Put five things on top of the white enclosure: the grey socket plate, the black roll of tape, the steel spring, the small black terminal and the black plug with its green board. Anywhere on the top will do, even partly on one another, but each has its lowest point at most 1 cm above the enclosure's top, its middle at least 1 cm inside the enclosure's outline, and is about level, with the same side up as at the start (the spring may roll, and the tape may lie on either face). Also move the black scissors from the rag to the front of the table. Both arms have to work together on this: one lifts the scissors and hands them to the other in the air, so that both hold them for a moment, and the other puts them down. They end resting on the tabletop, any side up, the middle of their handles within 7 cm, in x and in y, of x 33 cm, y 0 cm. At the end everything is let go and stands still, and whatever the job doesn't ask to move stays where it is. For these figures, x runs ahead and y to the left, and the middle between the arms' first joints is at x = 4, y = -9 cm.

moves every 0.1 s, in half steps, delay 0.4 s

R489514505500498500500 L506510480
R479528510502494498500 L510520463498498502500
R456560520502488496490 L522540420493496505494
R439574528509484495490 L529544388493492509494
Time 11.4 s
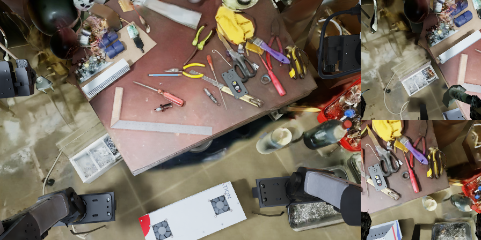C576 R583649324494589546600503507094 L408649312499589546600498505094

R422586537515482495486 L562546396501504508490
R413592546518482498491 L586546418507514507493
R407600545516482498487 L612544463510528501493
R405604543514482499491 L619538500512534499500
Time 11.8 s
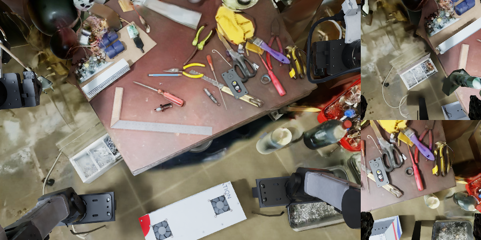C576 R578657325492591541599503513087 L411655305500591541600498505090

R411606527506482499489 L635532541517546496491
R418614512496482498493 L650532567521558492493
R433602508492486495492 L629542603517522492490
R445586507494488495495 L604552631513484493494
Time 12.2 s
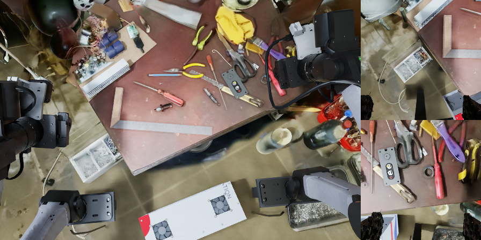C576 R561680326488592537595501530068 L431665291507591542599500484079

R456562514500492498494 L574560650507458493492
R465550513502494498500 L553560658505448490495
R473540511502496498500 L530550664509442491492
R477536506500498498500 L519538673511438491494
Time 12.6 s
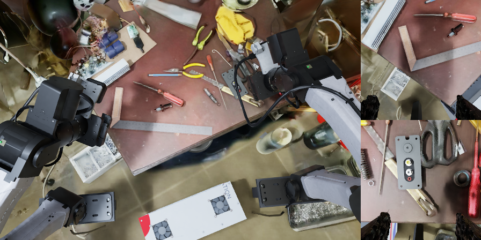C576 R550697325486595529591501541058 L450672298517589541593499462069

R487524505 L505534675511434493492
R494514503 L496540668506432497495
R498506504 L497544658502436498493
R498506502 L497548652500438498495
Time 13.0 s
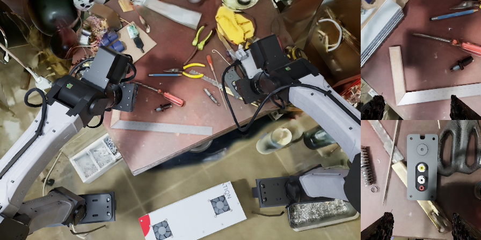C576 R544706325486595527589500546054 L460689322507593537599498485057

R500506500 L497542636502446498494
R500506500 L493536616502452498500
R500506498 L486526581500462502500
R500504498 L482520561498468502500
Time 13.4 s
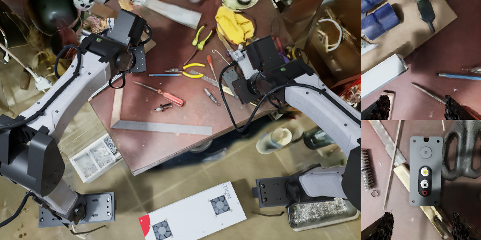C576 R543707326486595527589500546054 L462697345499593537599497511050

L478518538496474504500
L475518528495478506500
L474518518493480507500
L476516516495484508500
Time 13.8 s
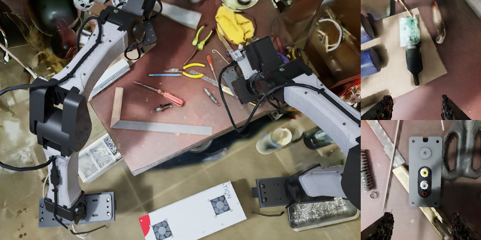C576 R543707326487595527589500545054 L466703365495592539595492530046

L475512508495488508500
L474510499495490508500
L474508497495490508500
L474508499495492508500
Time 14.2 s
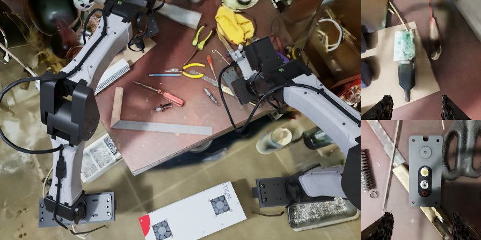C576 R543707326487595527589500545054 L466705370494592539593491537046

L474508499495492508500
L476508500495492508500
L478508500495494506500
L486508497496496504500
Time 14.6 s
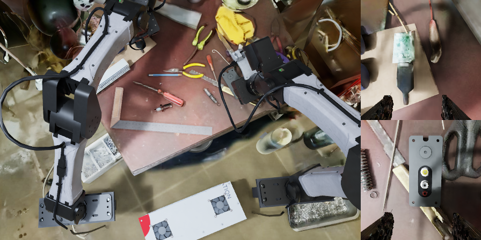C576 R543707326487595527589500545054 L466705371493592539592491538046

L492504497
hold
hold
hold
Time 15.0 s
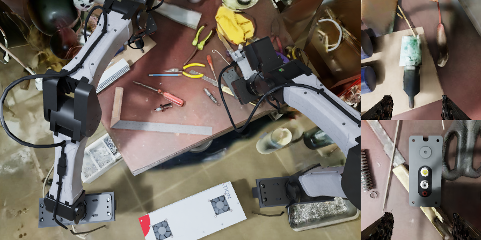C576 R543707326487595527589500545054 L464706371490592537591494541046

hold
hold
R499516506494498497500
R499530510488498495500
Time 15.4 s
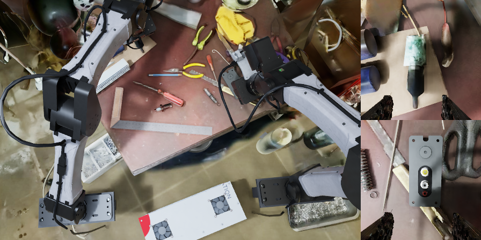C576 R543707326487595527589500545054 L463706371489592536591495542046

R498540516487498493500
R494532523488498495500
R491520527494498497500
R491516527496498498500
R492512521496498498500
R494512522496498498500
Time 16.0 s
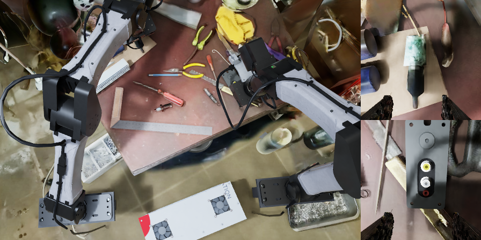C576 R544715325491598519589500545054 L463706371489592536591495542046

R494508520
R494506518498498500500
R494504518
R494502518498498500500
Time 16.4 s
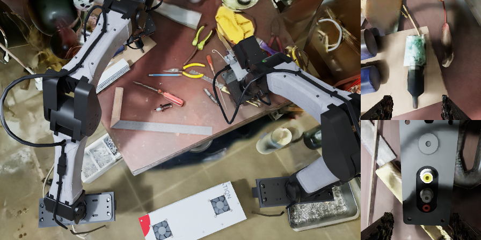C576 R543720326494599513589500545054 L463706371489592536591495542046

R494498518
R494492516
R497490514
R497490512
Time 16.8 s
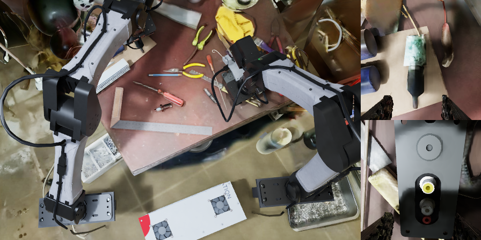C576 R543724326495599510589500545054 L463706371489592536591495542046

R497490512
R497490512
R499492508
R502496502
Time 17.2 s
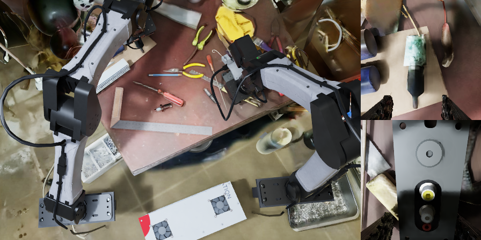C576 R543724327495599510589500545054 L463706371489592536591495542046

R502498500500500500478
R502500498500500500478
R502500498498500500488
R502500498498500500491
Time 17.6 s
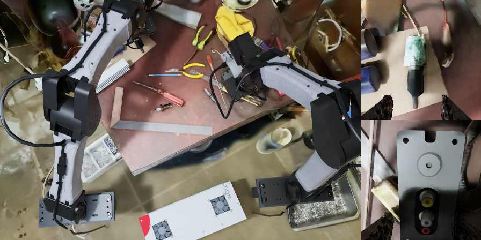C576 R542723329495599511589500546054 L463706371489592536591495542046

R500500498500500500491
R500500496500500500491
hold
hold
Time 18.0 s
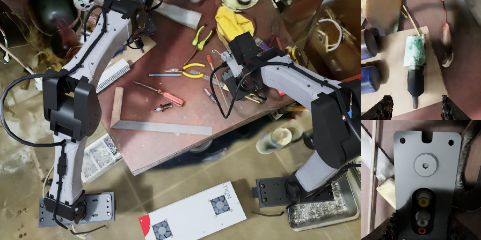C576 R542723329494599512589500546042 L463706371489592536591495542046

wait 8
R503480490496500498490
R506462484494500497490
R503428450492486497490
R495398423494470497490
R481404390500448502490
R472430359502432502490
R479474327494426497490
R486498316489424493490
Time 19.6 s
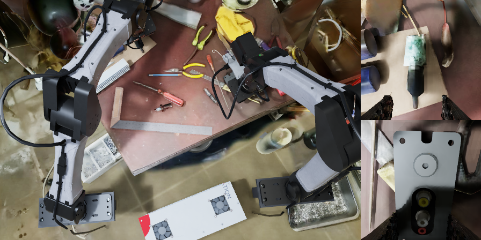C576 R543717324496600508587500549042 L463706371489592536591495542045

R485500324490426495490
R482498331494428497490
R469498344499430506490
R458502353501430510490
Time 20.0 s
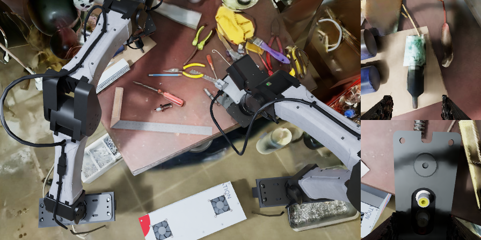C576 R538708300492599509563498578042 L463706371489592537591494542045

R449514358501430514490
R439524359500430518490
R433546359500426520490
R423560358497422526490
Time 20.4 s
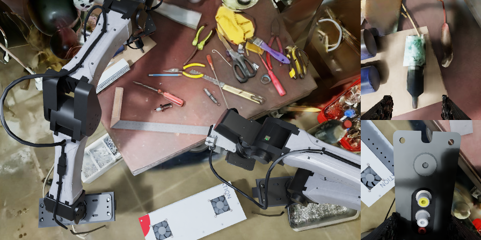C576 R534708277489599505528498596042 L463706371489592537591494542045

R431580379496450522490
R440586398492478519490
R445586420490496519490
R446584432490504519490
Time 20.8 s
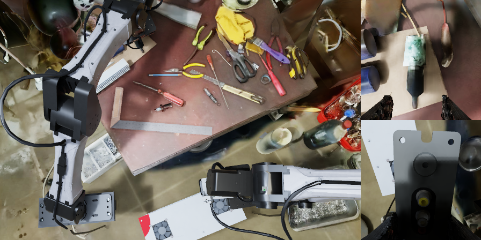C576 R529714253485599499482498598042 L463706371489592537591494542045

R453584447490508517490
R460584458492506515490
R467576469493506513490
R470568475495506512490
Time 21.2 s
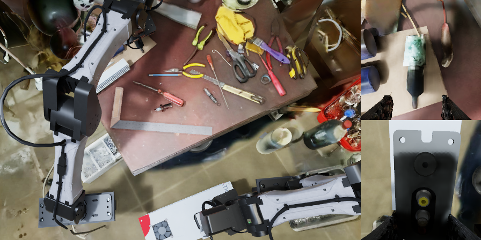C576 R526732237486599496463499593042 L463706371489592537591494542045

R478556482495504510490
R485552487497504506490
R493544493498504504490
R495542493498502502490
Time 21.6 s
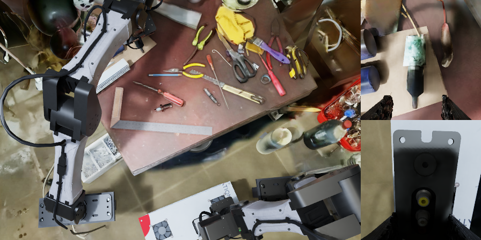C576 R526745234488599496464499593042 L463706371489592537591494542045

R493536493
R491532493498502504490
R491526493
R491524493
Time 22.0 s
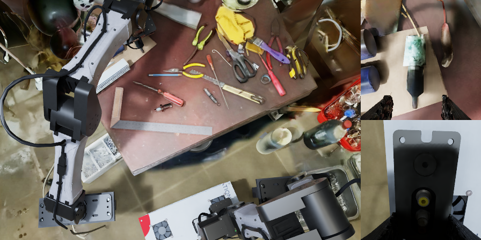C576 R527754233489599496464500593042 L463706371489592537591494542045

R491522493
R493520493
R493518493
R494516495
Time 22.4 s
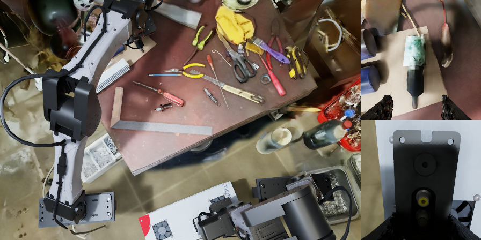C576 R527758234490599497465499593042 L463706371489592537591494542045

R496516496500502502490
R498516496
R498512496
R494510495
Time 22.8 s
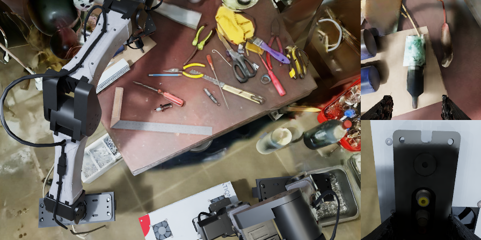C576 R527760233489599496465499594042 L463706371489592537591494542045

R494506495
R494506495
R496506496
R496506496
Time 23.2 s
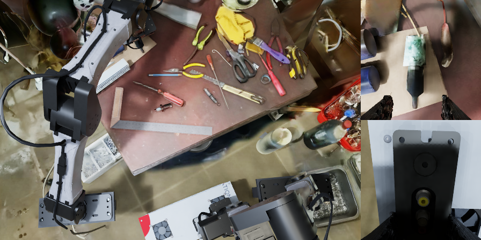C576 R528761233489599497465499594042 L463706371489592537591494542045

R496506498
R494504497
R494502499
R494500499
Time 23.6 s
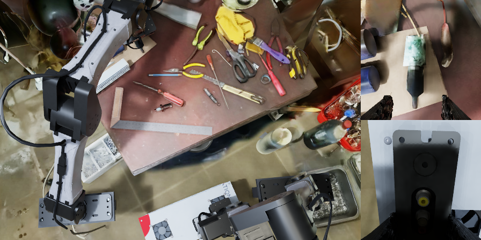C576 R528762233489599496465500594042 L463706371489592537591494542045

R496500500
R496500500
hold
R498500500500500500514
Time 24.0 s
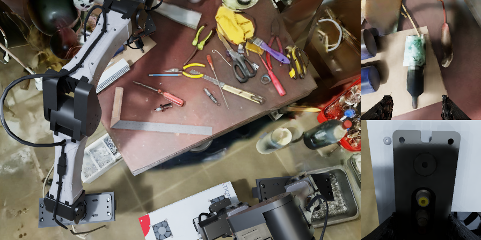C576 R528762233489599496465500594042 L463706371489592537591494542045

R498500500500500500513
R498500500500500500509
hold
hold
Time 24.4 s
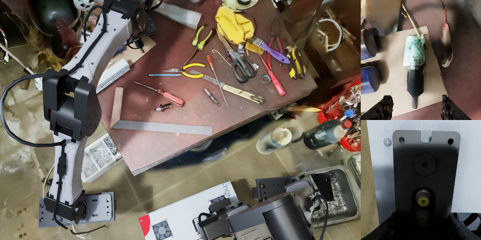C576 R527762233489599496465500594043 L463706371489592537591494542045

hold
R506488503502500496500
R512476505503500494500
R521452510505500488500
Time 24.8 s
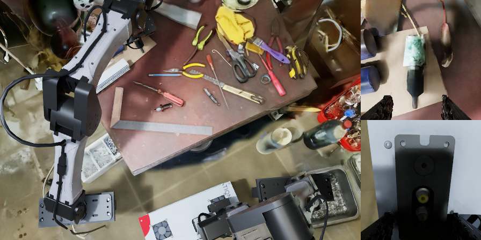C576 R527762233488599496465500594054 L463706371489592537591494542045

R533428515506500484500
R542410520508498481500
R554406527508498477500
R555406533508496477500
R549404535508496479500
R542400540506494480500 L497518506498498502500
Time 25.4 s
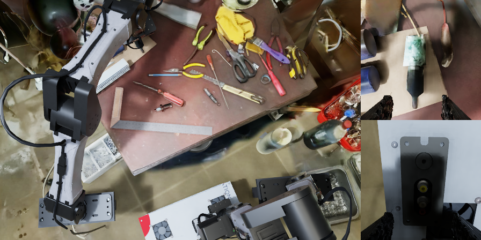C576 R527755233489599496466500594054 L463706371489592537591494542045

R538398542504494482500 L495536512
R537394556502494484500 L495550514494498503500
R536392564500494484500 L491556511492496503500
R522394589497524494500 L493548509494498503500
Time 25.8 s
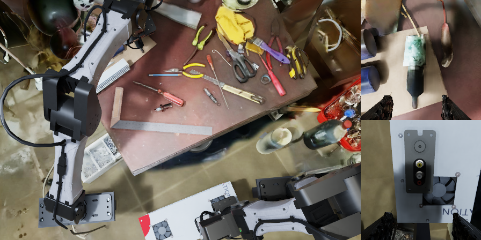C576 R529740235492600497466500594054 L463706371489592537591494542045

R506398605495552506500 L494538503494498503500
R491414630496570516491 L496528502
R478426641496572524492 L498526504496498502500
R477448652500570522492 L496524502
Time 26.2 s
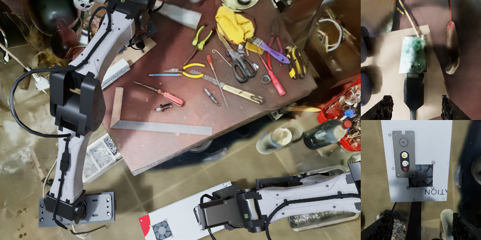C576 R527724244491600498470499595054 L463714373488593533591497542045

R477460658502566522500 L496526500496498504500
R481476659502562520494 L494524497494498503500
R478484665504560518500 L496520498
R479488651504556518495 L494512497
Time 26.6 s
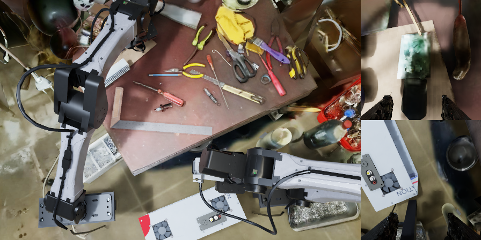C576 R524711268481598505512497599045 L463719373487594531590499543045

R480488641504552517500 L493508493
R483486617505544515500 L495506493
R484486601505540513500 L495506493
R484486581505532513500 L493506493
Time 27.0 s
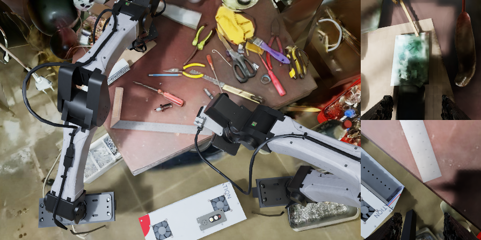C576 R525710294481597514549497587038 L463722374486594530590500543045

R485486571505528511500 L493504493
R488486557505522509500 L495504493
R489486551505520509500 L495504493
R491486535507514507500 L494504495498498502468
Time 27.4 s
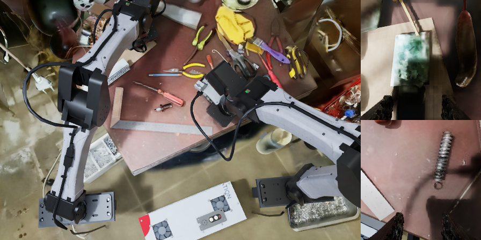C576 R524710312482597518568499573036 L463722374486594530590500543045

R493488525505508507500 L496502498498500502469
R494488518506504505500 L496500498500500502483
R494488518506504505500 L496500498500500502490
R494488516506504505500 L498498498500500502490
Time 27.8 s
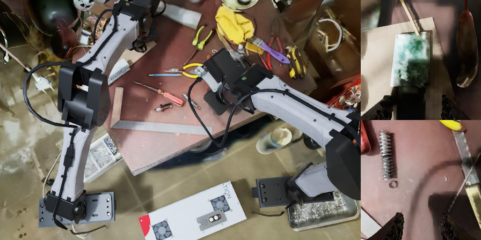C576 R522710319482596520576500565036 L463723374486594530590500543038

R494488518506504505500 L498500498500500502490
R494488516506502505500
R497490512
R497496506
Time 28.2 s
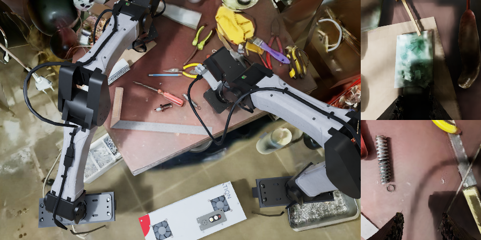C576 R522710320482596521577500564036 L463723374486595529590500543024

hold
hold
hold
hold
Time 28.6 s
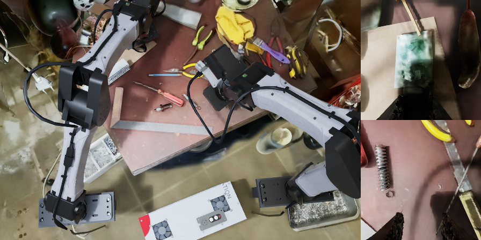C576 R522709322481595523578500563036 L463723374486595529590500543024

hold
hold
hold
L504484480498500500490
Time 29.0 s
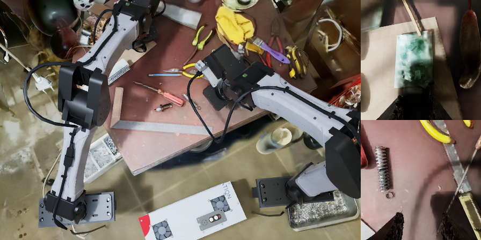C576 R522709322481595523578500563036 L462723373485594529590501543024

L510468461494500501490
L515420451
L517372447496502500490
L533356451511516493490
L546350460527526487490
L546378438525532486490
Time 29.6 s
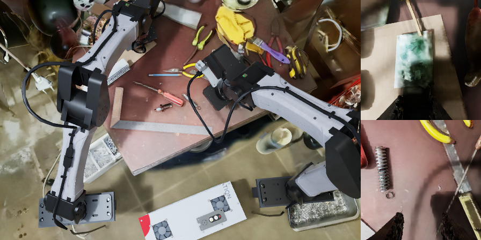C576 R522709322481595523578500563036 L461723370483595526590503544024

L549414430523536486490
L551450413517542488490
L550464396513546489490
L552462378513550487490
